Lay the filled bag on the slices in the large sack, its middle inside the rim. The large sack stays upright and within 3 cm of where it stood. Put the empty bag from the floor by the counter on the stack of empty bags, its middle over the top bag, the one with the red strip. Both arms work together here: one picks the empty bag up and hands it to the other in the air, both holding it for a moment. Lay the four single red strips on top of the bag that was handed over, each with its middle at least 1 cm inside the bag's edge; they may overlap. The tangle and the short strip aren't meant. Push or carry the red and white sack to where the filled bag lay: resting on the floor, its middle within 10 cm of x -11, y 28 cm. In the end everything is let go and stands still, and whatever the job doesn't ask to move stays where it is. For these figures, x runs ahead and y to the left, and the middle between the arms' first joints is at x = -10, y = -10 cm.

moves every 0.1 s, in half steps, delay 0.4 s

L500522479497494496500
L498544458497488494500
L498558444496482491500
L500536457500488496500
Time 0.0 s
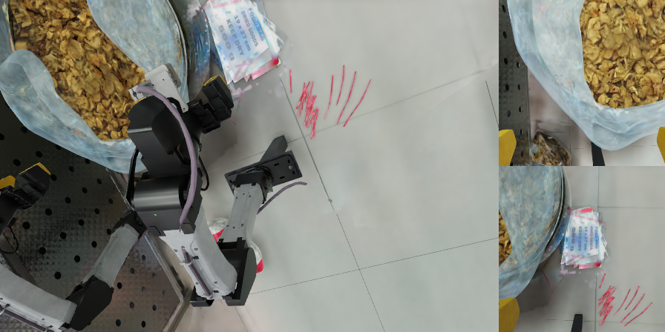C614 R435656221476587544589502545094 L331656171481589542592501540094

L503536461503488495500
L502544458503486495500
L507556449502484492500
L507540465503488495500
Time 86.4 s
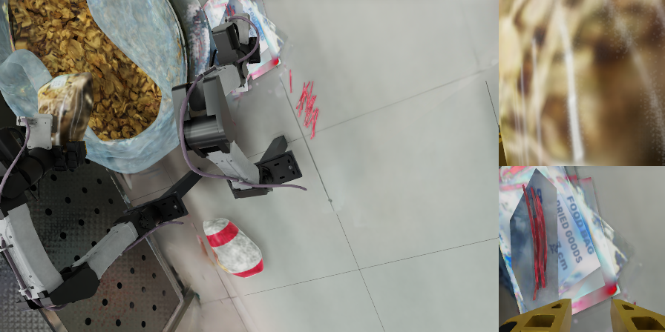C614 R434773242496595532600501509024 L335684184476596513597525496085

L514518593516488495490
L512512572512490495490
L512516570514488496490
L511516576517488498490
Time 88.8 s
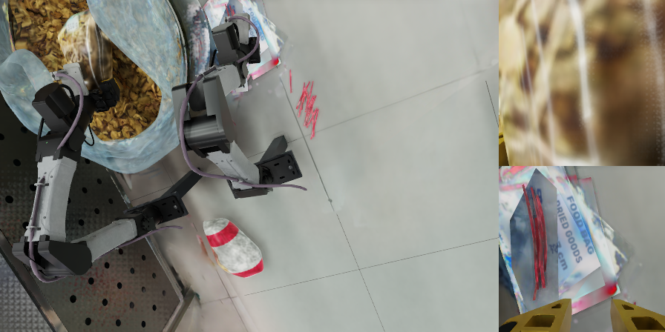C614 R434773242496595532600501509024 L341715215476586546597518517083

L499494497
L499494497
L499494497
L498494499
L498494499
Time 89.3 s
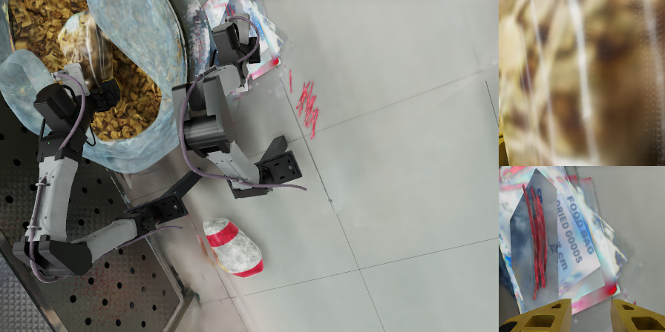C614 R434773242496595532600501509024 L341715215475585546597519517083

L497494501
L497494501
L499496502
L499496502
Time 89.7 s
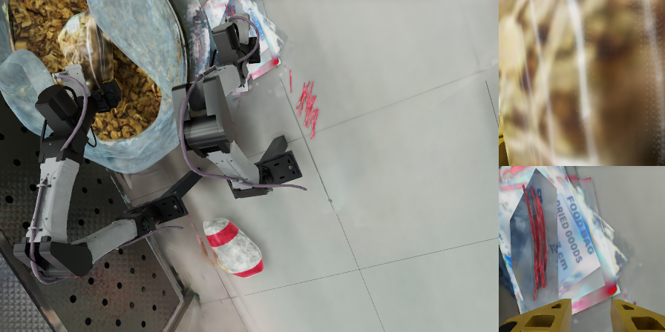C614 R434773242496595532600501509024 L341715214474585546597520517083

L499496502
L499496502
L499496502
L499496502
L499496502
L499496502
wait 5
L499498502501500498514
L499498502501498498512
L499498502501498498510
L499506502
L500512500
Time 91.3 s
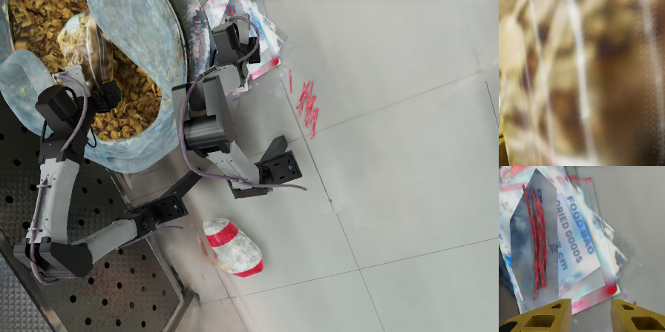C614 R434773242496595532600501509024 L341714214474585546597520516084

L499512502
L505492487
L509472471
L510442469
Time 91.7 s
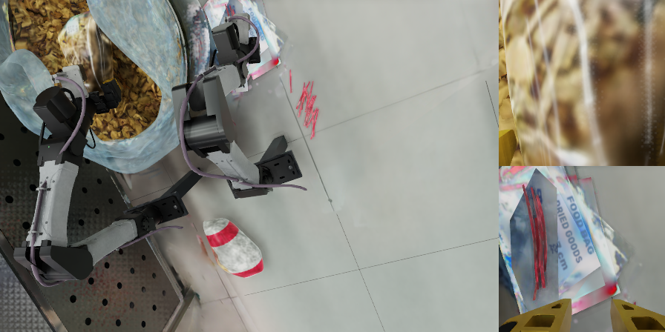C614 R434773242496595532600501509024 L341713215474584548596520517093

L507416479
L506408489
L497418476504496497500
L490432456501490494500
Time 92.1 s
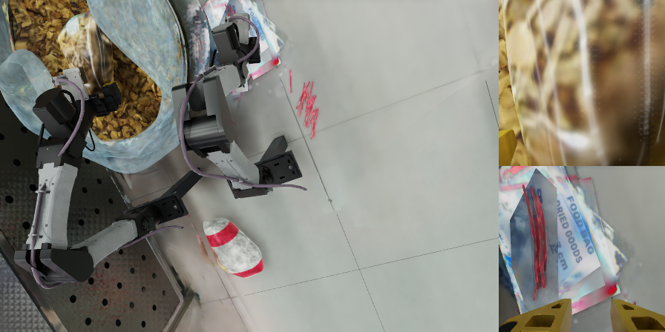C614 R434773242496595532600501509024 L342709211474586545596520517093

L487446448500486491500
L482466440499480488500
L480484431500478484500
L480498419499474481500
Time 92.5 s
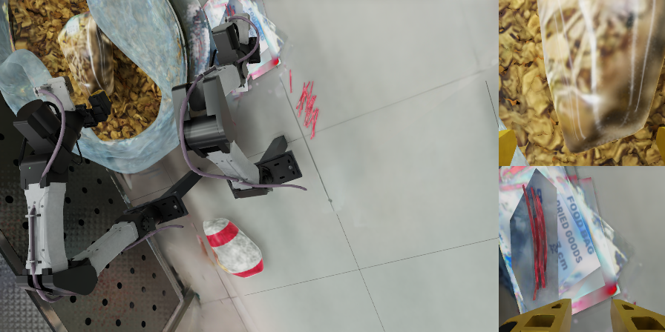C614 R434773242496595532600501509024 L342696206474586545596519519093

L491512436497482485500
L497526433493482483500
L498534424491480479500
L494534409490474476500
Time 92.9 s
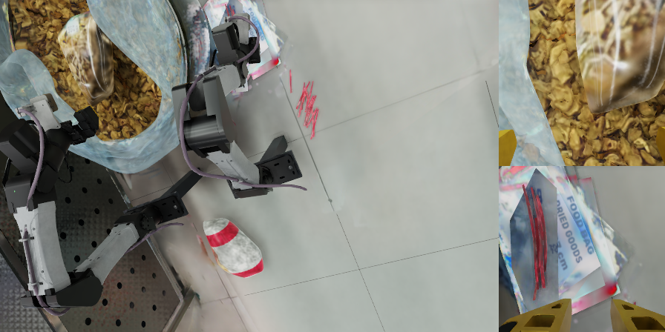C614 R434773242496595532600501509024 L337688196472586543593515532093

L494530409493472478500
L498532410495470479500
L501534417495472479500
L503538418493470478500
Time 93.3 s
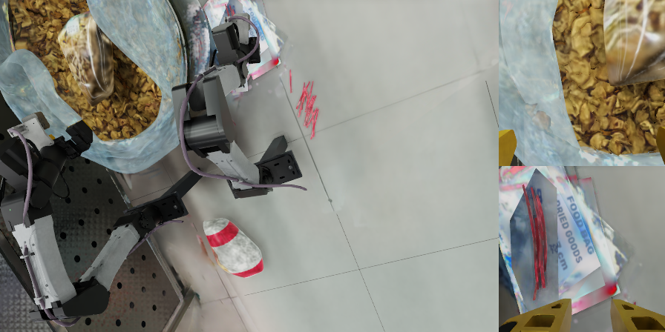C614 R434773242496595532600501509024 L334689184472588538589510544093

L503540413493468478500
L505540423493472478500
L506540424495470479500
L508542421495468479500
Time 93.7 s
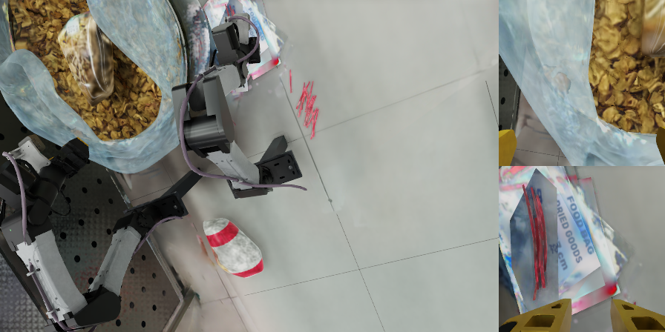C614 R434773242496595532600501509024 L331690170471590533580504559093

L512542431494474481500
L513542432494472481500
L514548426495468479500
L516544436494474481500
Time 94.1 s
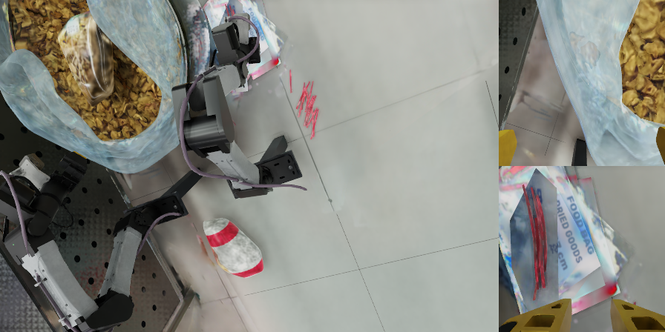C614 R434773242496595532600501509024 L329692157471592526568500574093

R502480479493498496500 L517540448496476482500
R502458458488494493500 L519542451496478482500
R499438447488490493500 L521546443495474479500
R495448470494492494500 L520540458496480482500
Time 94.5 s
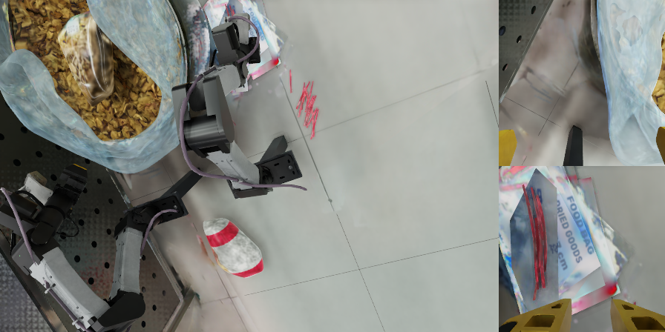C614 R434773242496595532600501509024 L329696146471594520553498585093

R500452466494490494500 L521540461496480482500
R504454450489488492500 L521542457496478482500
R505446439487486491500 L523546449494474481500
R502456462495490493500 L522538462497482485500
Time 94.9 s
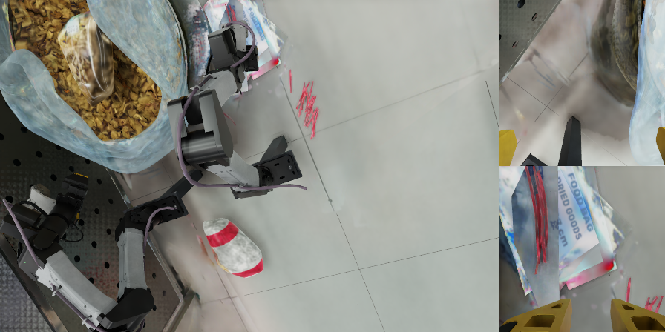C614 R434765235498597525599499512024 L328698138472595516540497592093

R504458463497490494500 L524538463498482483500
R508456447491488491500 L524540459496478482500
R507448436490486490500 L527544453495474479500
R504460459495488493500 L525540466496482482500
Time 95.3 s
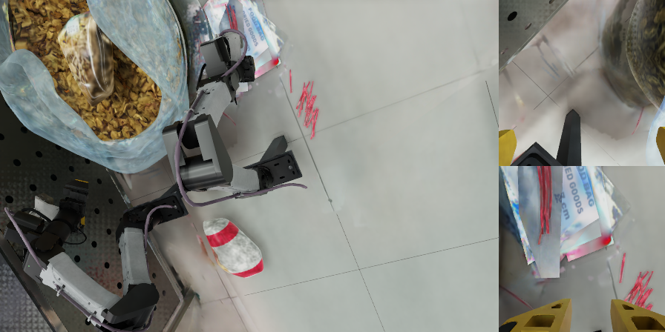C614 R434757227499598518598498518024 L329702131474596511527497596093

R505462462497488494500 L525538466498482483500
R508462447493486492500 L527538462498478483500
R508452434491484491500 L528540456498474483500
R506464455495488493500 L529536468498482483500
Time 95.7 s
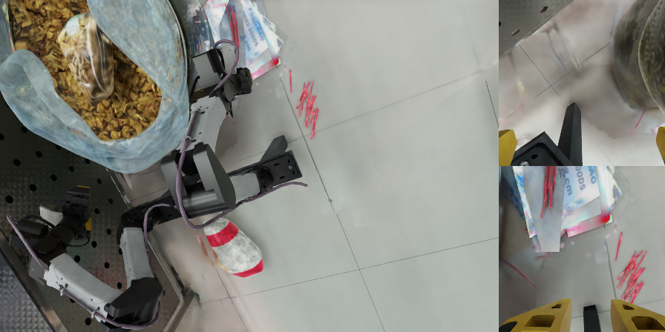C614 R434748218501599513597496523024 L330704125476597506514497599093

R503466456497486494500 L528536469498482483500
R505466444495484493500 L528536465498480483500
R505458430492482494500 L531540460499476481500
R504468454497486496500 L528536472500484484500
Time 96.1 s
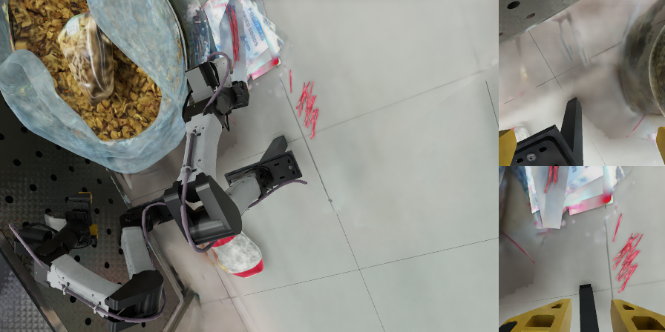C614 R434740209503600508595495530024 L330707118478598502499498600093

R500472453497484496500 L528534472500484484500
R498472440494480494500 L528534469498480483500
R497466428493478496500 L529536463498476483500
R497476451496484498500 L526534473500484484500
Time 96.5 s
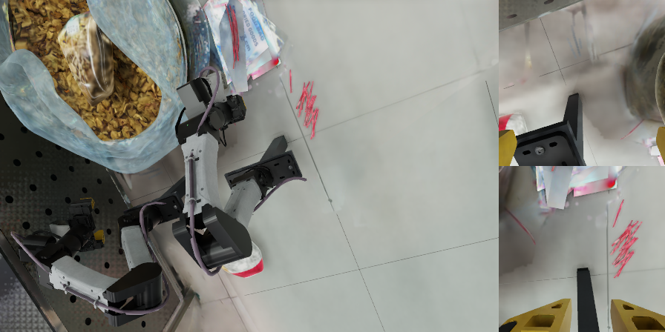C614 R434733199504600506592494538024 L332709112481598499484498599093

R493478449494482499500 L526534468500482484500
R489478435490476497500 L529534463500478482500
R487476432491474500500 L531536462500476482500
R477476433494472503500 L536538458500472482500
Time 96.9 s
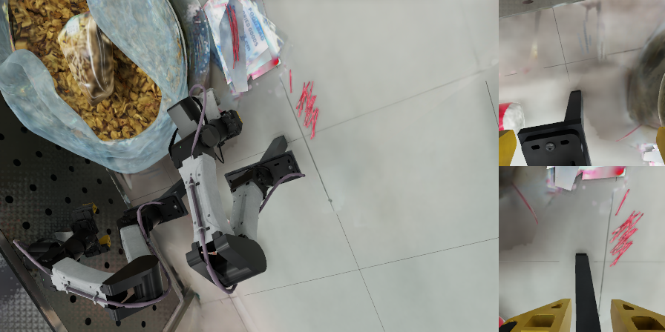C614 R434726190504600505587494549024 L333711107483599495471499596093

R472478429492468502500 L540540451501468480500
R478486448492478502500 L537536465503476481500
R475486448492476502500 L538536466503476481500
R468482440492468502500 L540538458506470480500
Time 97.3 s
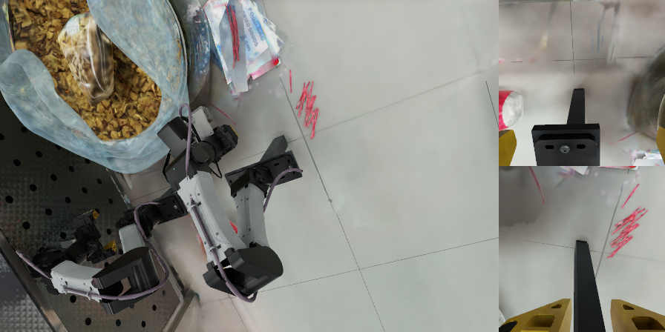C614 R431722179505600503576495564024 L335713100487599492455501589093

R462480427491462504500 L546540448506462480500
R455476426493462505500 L552540446509460480500
R454478425493462505500 L552538446509462482500
R456482422493464505500 L551536448508462484500
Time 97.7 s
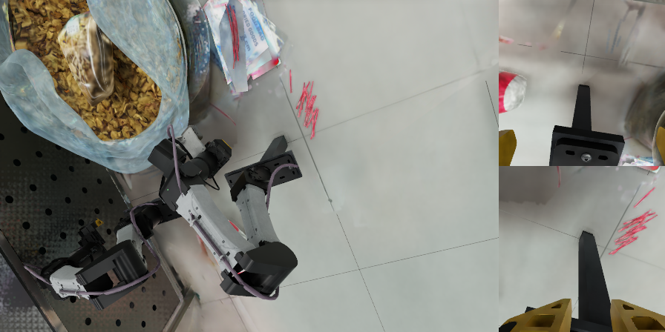C614 R428720169505600500561497579024 L338716091494599491437504578093

R467488444495478502500 L536526467508476489500
R472492442496480500500 L533522463508478489500
R470494434497476501500 L533522452507476490500
R469496436497478501500 L529520454506478492500
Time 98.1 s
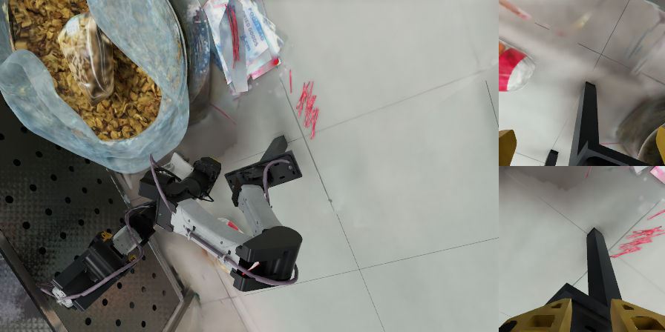C614 R423718156503600498536501593024 L345722080503600493419507558093

R473500431497480501500 L532524456508478493500
R476506426500480500500 L533526452508476493500
R478508418500478500500 L535528446510474494500
R481514417502482501540 L537532447510476494500
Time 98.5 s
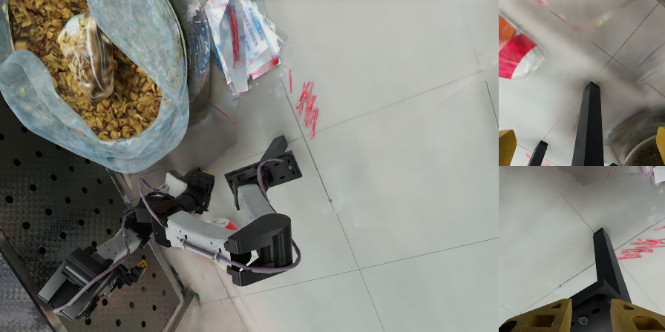C614 R420718147504600498519502598024 L350725072508600496410509543093

R485518417503484504540 L539534444509476496500
R490522417505484503540 L541536445509476496500
R489514440505492503531 L532530465509484496500
R488520442506494506519 L530532464509484496500
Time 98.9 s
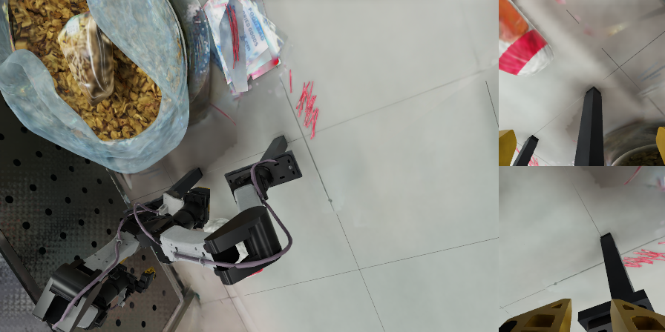C614 R418720134503600498502502600046 L355728061510600500404510528093

R488526437509492509500 L534538457510482498500
R492534426510488510500 L541546445508476498500
R490524447510494507500 L532538465510482498500
R490528447508498511500 L530540469507482499500
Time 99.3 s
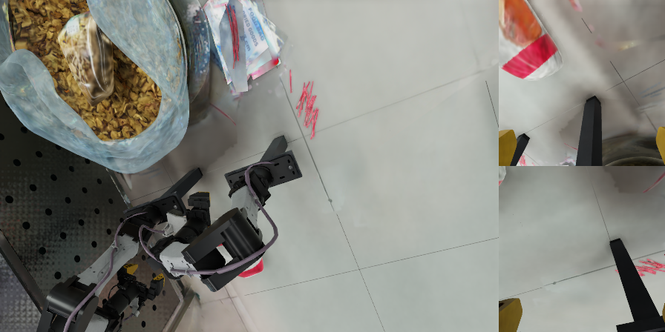C614 R418724122502600499490501600094 L360732052511599503402510515093

R489534440508496515500 L534544462506480501500
R495544429509494516500 L542552452506476501500
R492534451510498512500 L530544469509482500500
R492536451508500515500 L528546469508484502500
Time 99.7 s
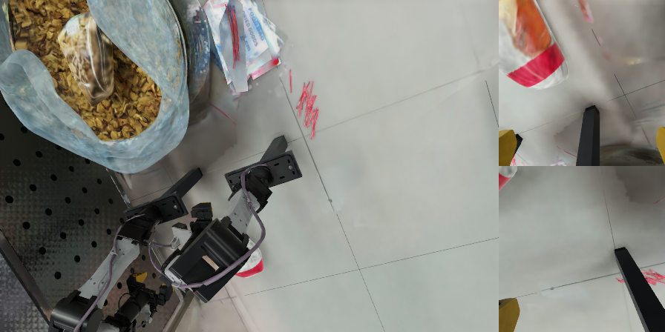C614 R419729112499600502481498598094 L365737042511599505401510504093

R492542443506498519500 L530550464505482503500
R497552433507494522500 L539558457505478503500
R495540454508498518500 L528548477507482504500
R497542455508500520500 L525550475507484504500
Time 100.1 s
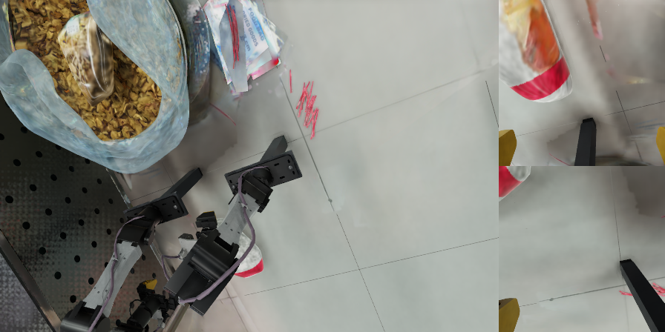C614 R420735103493600504475494597094 L371742033510599506401511493093

R497546446504498522500 L529554468504482505500
R502558437503496524500 L535564460503478506500
R498546458505500521500 L527556478506482506500
R498546461504500522500 L525556479505484507500
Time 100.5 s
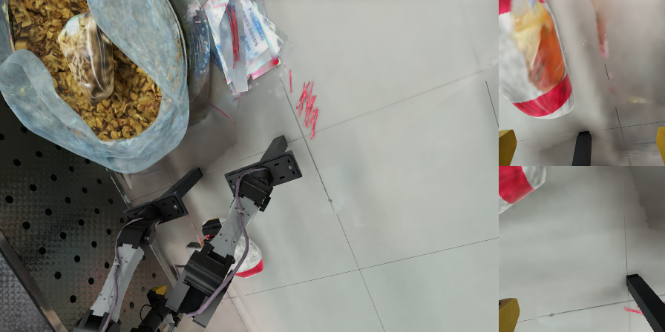C614 R422742094484599505470490595094 L377748025510599505402511483093

R500552453501500528500 L525560470503482506500
R508562443500496530500 L531568462501480507500
R502550462501500523500 L524560481503484506500
R501550464500500525500 L524560481502484508500
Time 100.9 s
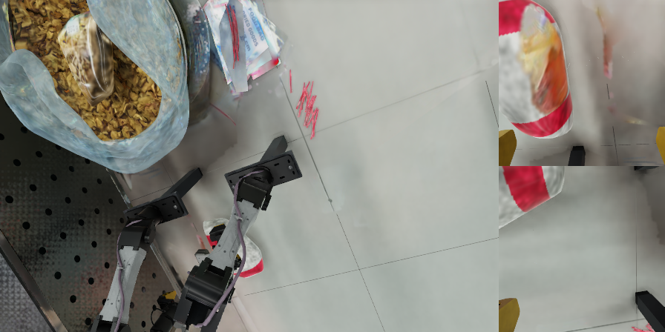C614 R424750086475597504467488593094 L383755016509599504404510473093

R503556456496500529500 L526564473501482507500
R511566449494498533500 L532574465500480509500
R505552469499500527500 L524564485502484508500
R504552471497500528500 L524566485502484510500
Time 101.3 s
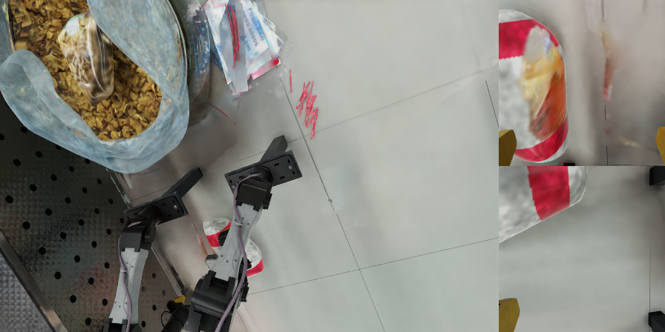C614 R427758078466594501464486592094 L389761008508600502407509464093

R507556461490500531500 L526568477498484508500
R515568458488498535500 L533576468495482509500
R510554478494500528500 L522568489501484507500
R507554479491500529500 L507552508505490507500
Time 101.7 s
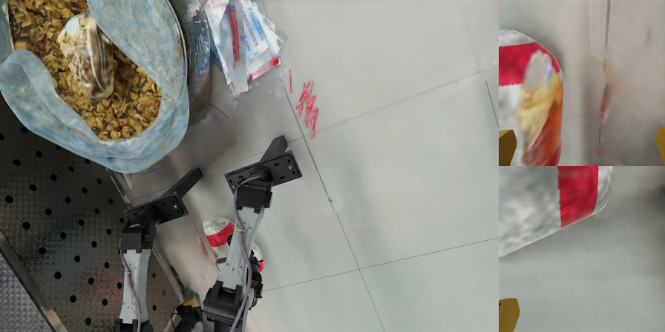C614 R431766070455589495461485591094 L395768001507600498411506455093

R510556469484498530500 L495536518507496508500
R518566466482498534500 L491530518507498508500
R523570478484498534500 L490530519507500508500
R524570476478498536500 L490532522508500506500
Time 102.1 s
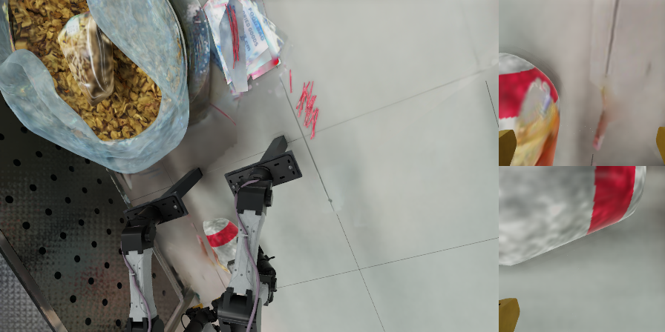C614 R436775063446583487459487590094 L401774000507600494415503448093

R517560482478500533500 L490534524508500506500
R509566487480500530500 L490530522508500506500
R504572488479502527500 L494518515505500503500
R499576493480502525500 L498508508
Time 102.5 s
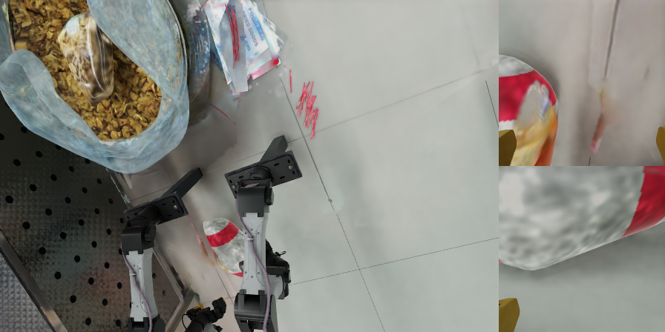C614 R442786056437573474455492589094 L400774000506600493415502447093

R486570504489504521500 L500502504
R475560509496504516500 L500500504
R469548506500504513500 L500500504
R474542506501504512500 L500500504
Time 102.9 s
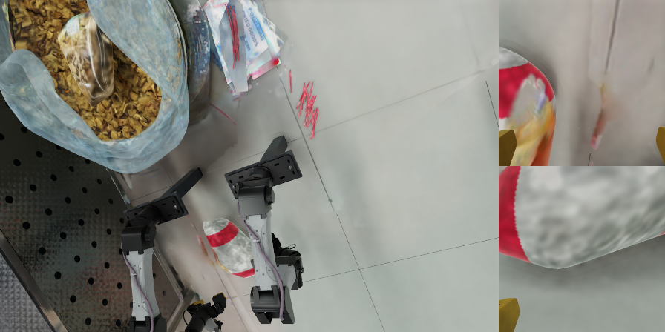C614 R447797050431562463453500588094 L399778000504600496415502447093

R469538511503504511500 L500500504
R469536515503504511500 L500502504
R468534517503504511500 L500502504
R470534518506504510500 L500500504
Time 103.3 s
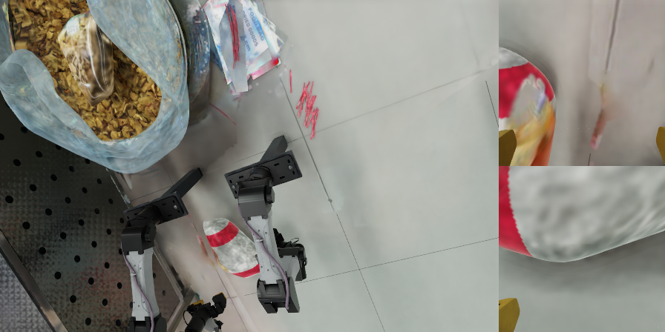C614 R447804049430559460452502588094 L399778000504600496415502447093

R470534518506504510500
R471534516504504509500
R474530520504504509500
R475524521506504510500
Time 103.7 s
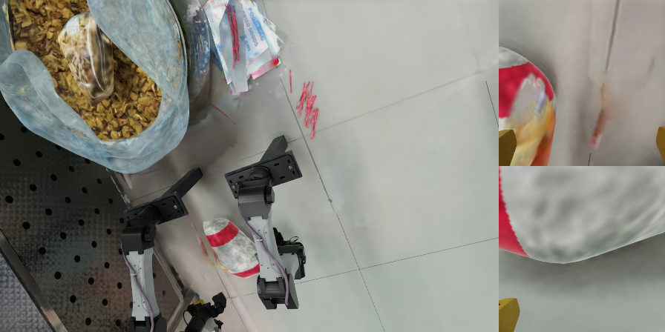C614 R445807048429558460452503588094 L399778000504600497415502447093

R477520522504504509500
R478518520504504509500
R477518522504504509500
R477518522504504509500
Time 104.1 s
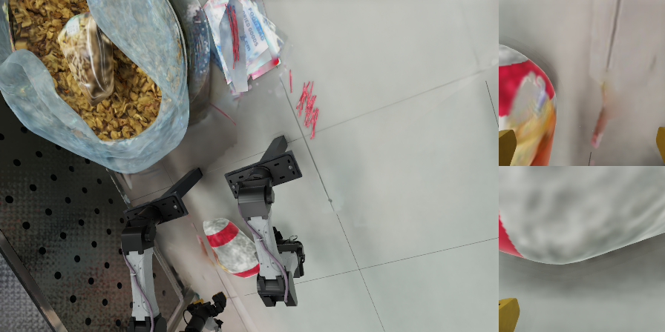C614 R444809047429558460452502588094 L399778000504600497415502447093

R480516521505504507500
R487508511502502505500
R496500500
R499498497
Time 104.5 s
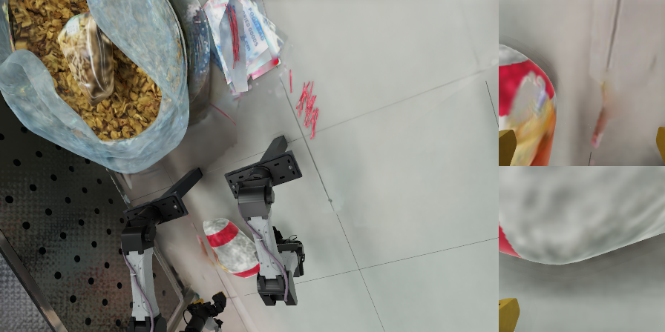C614 R443810048428557461453501588094 L399778000504600497415502447093

hold
hold
hold
hold
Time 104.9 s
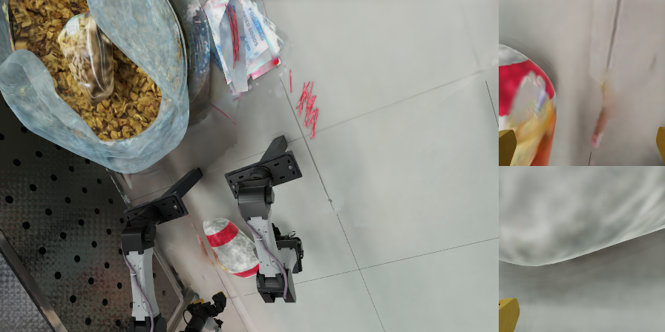C614 R441811050426556462454499589094 L399778000504600497415502447093

hold
R484502492501506498500
R467500480501510498500
R451498476500514500500
R446498478500514500500
R445496493503508504500
R444492504502504508500
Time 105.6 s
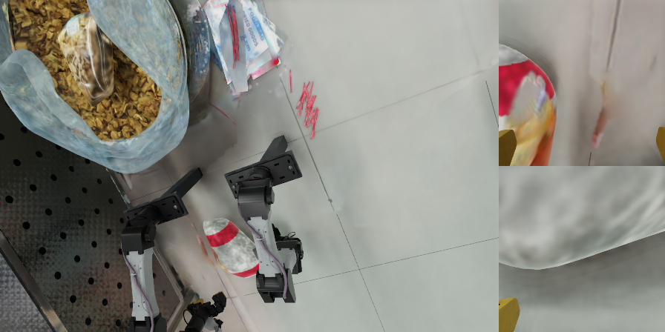C614 R440811048425556464456499590094 L399778000504600497415502447093

R437488512503502511500
R421482517502506513500
R403478521504510514500
R392472528504514518500
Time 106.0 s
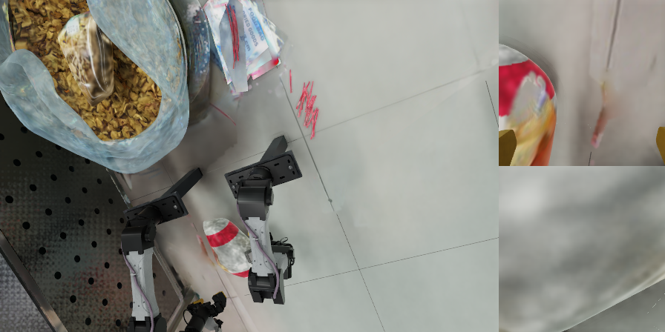C614 R433811045423555466460500592094 L399778000504600497415502447093

R386470532505512521500
R381470532504510518500
R382472530507508517500
R384478531508506515500
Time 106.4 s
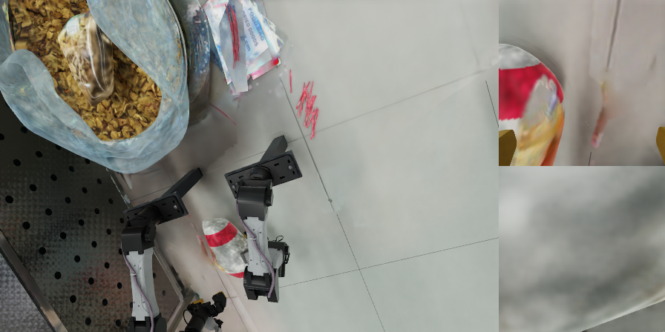C614 R427810043426555460454503589094 L399778000504600497415502447093

R385478525508504515500
R389478518507502513500
R391474510505500512500
R394470503502498510500
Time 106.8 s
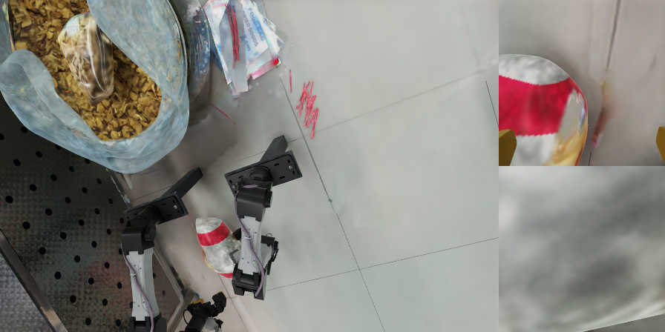C614 R416808042427552455450505586094 L399778000504600497415502447093

R394466495499496511500
R396464487497494510500
R395460480494494511500
R393454470492494511500
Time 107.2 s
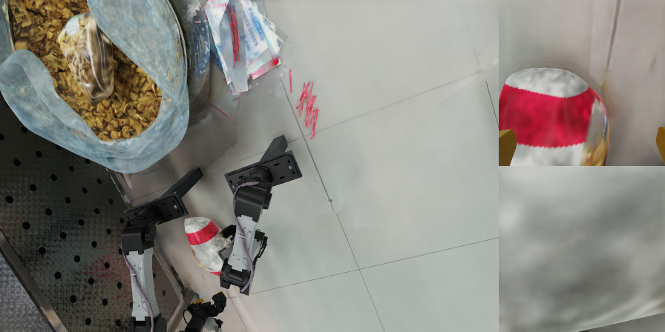C614 R405808042429552452445502583094 L399778000504600497415502447093

R390442460489494512500
R388432451486494513500
R386428446484492514500
R388424442483490516500
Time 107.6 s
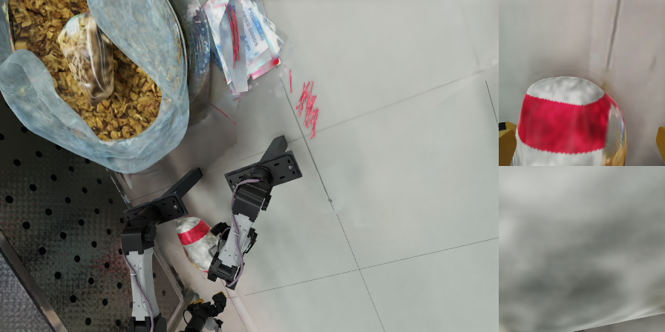C614 R395809043434554448437499578094 L399778000504600497415502447093

R410428448484494514500
R433430451484498514500
R472446472486498509500
R500460487488496505500
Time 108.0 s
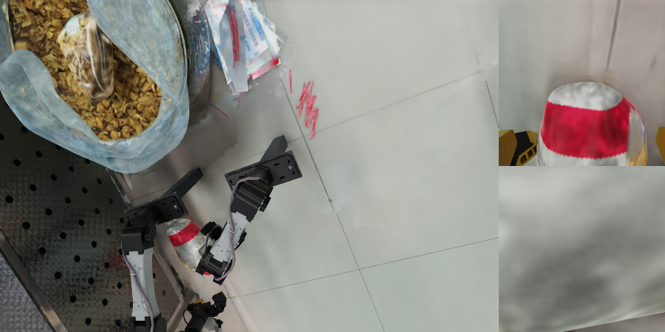C614 R385809041437554444433499574094 L399778000504600497415502447093

R520476504493494501500
R521480502494494499500
R540492514501492494500
R554492518501490494500
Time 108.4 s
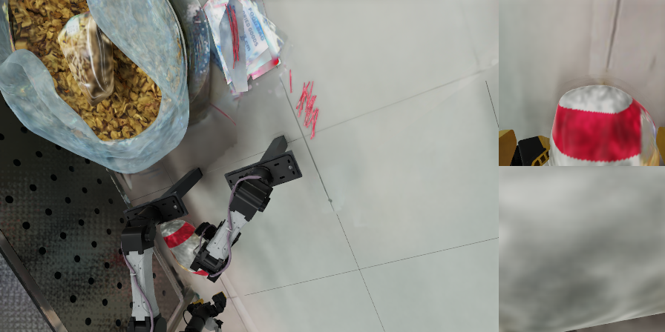C614 R382808041438552442431498572094 L399778000504600497415502447093

R567496527503488490500
R553484503498488492500
R552466500497490494500
R554448504492492494500
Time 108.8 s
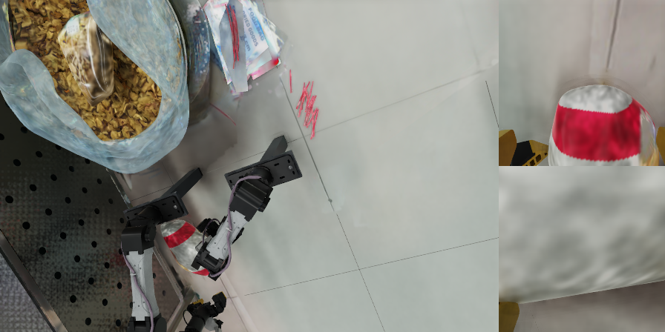C614 R386810048438554443431497572094 L399778000504600497415502447093

R561444512493492492500
R546450499492494494500
R548428512491496495500
R558404527490496497500
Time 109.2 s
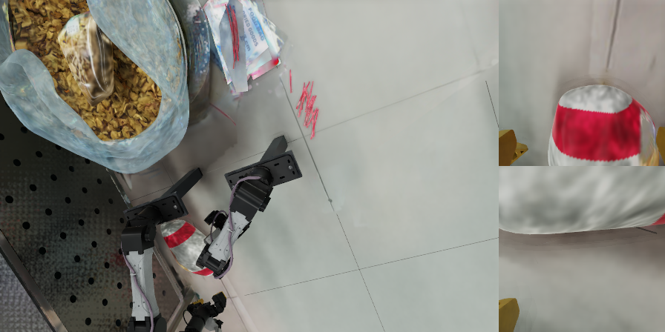C614 R396811056442558443428496569094 L399778000504600497415502447093

R544418512490498497500
R522446489493498496500
R506466476490500497500
R502468474490500497500
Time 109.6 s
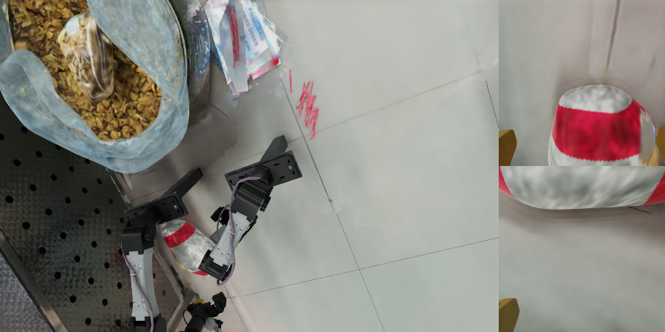C614 R405804064444559442426497567094 L399778000504600497415502447093

R502470474490498497500
R505470473490498497500
R504476475492498498500
R507486483495498497500
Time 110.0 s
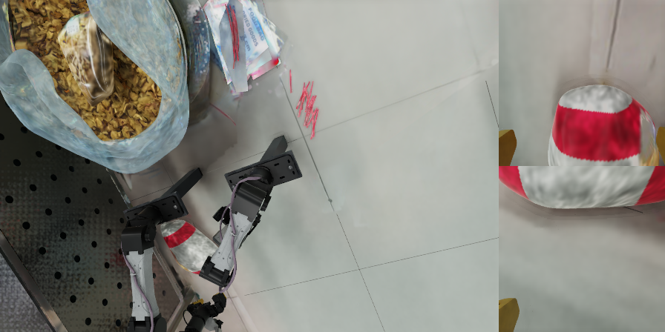C614 R407800066444559442426496568094 L399778000504600497415502447093

R506496494
R504502500
R504502500
hold
